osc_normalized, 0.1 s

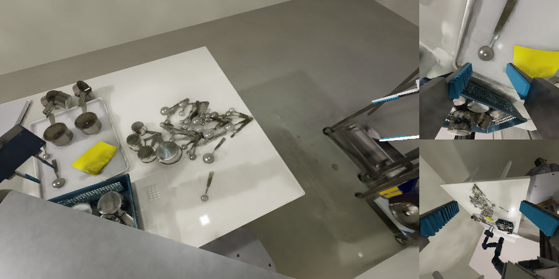R 551 -320 296, 9 66 -74, -87 -32 -38, 92. L 231 612 90, -4 -16 -99, 96 -28 0, 52. Base. Head 15 60. Camera 152 21 709, 48 14 -87, 27 -96 -1

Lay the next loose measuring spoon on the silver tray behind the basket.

[0.000, 0.000, 0.000, 0.000, 0.000, 0.000, -1.00, 0.027, 0.001, 0.105, 0.000, 0.000, 0.000, -0.09, 0.000, 0.000, 0.000, 0.000, 0.000]
